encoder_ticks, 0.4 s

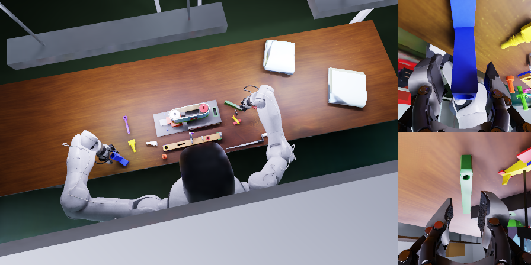R joints -44 -48 68 -76 148 47 -87, 501 -334 67, 19 28 -94, -82 57 0, 34. L joints -40 -20 59 -81 -44 37 -68, 335 478 103, -18 -18 -97, 70 -71 0, 52. Camera 63 16 1425, 23 -4 -97, -20 -98 -1
1552,1500,2824,1186,3738,2582,1054,34,1598,1824,2722,1128,1551,2473,1275,52

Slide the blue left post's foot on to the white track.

1552,1500,2824,1186,3738,2582,1054,34,1657,1817,2710,1126,1518,2460,1325,50
